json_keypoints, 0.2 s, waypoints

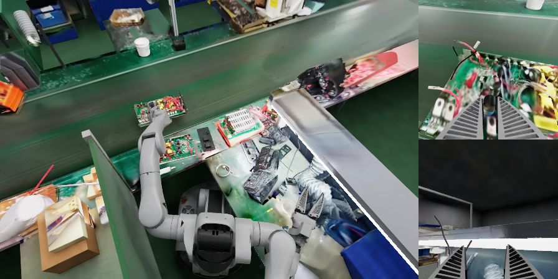R 220 -437 354, 87 -38 30, -40 -92 0, 59. L 805 480 116, 59 47 -66, 65 -76 4, 19. Camera -200 15 1346, 56 3 -83, 7 -100 1
{"right": {"points": [115.2, -391.5, 317.7, 235.8, -400.5, 354.3, 204.4, -473.2, 354.2]}, "left": {"points": [734.3, 423.7, 195.0, 817.7, 465.0, 116.7, 792.1, 495.0, 115.3]}}

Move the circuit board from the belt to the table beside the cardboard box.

{"right": {"points": [115.1, -392.4, 318.4, 236.0, -400.8, 354.8, 204.3, -474.4, 354.7]}, "left": {"points": [715.4, 417.5, 231.3, 784.9, 478.2, 154.0, 769.7, 491.1, 153.0]}}
